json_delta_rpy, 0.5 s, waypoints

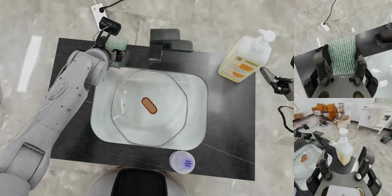R 511 -340 281, 85 49 -18, 50 -87 0, 102. L 599 162 51, 63 -14 -77, -30 -95 -7, 74. Camera 231 -4 900, 21 2 -98, 11 -99 0

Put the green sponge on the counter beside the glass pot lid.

{"right": {"position": {"x": -0.2, "y": 0.1, "z": 0.0}, "rotation": {"roll": 0.0, "pitch": 0.0, "yaw": 0.1}}, "left": {"position": {"x": 17.4, "y": -54.6, "z": -3.4}, "rotation": {"roll": 0.0, "pitch": -0.4, "yaw": 2.8}, "grip": 0.49}}
